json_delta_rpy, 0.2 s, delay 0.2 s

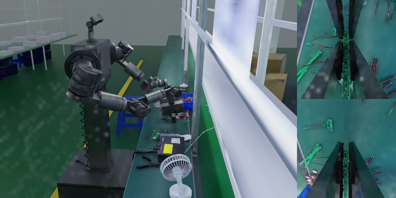R 519 54 46, 13 24 -96, -97 -17 -18, 8. L 512 86 50, 24 -51 -82, -97 -17 -18, 8. Camera 513 -1777 891, -10 93 -34, 99 10 0

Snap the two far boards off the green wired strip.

{"right": {"position": {"x": 0.5, "y": -1.1, "z": -2.5}, "rotation": {"roll": 7.8, "pitch": 1.2, "yaw": 1.6}, "grip": 0.02}, "left": {"grip": 0.02}}
